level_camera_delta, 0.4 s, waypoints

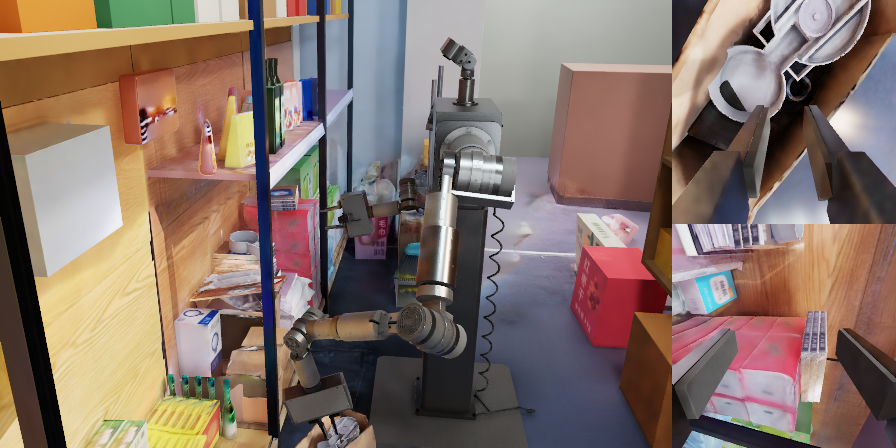R -33 698 1967, -93 25 27, -24 -97 7, 57. L -14 995 1215, 26 95 16, 96 -27 8, 19. Camera 1155, 0 34 94, 100 0 0

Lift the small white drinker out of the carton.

R500500500500500500499 L512552511499503499501
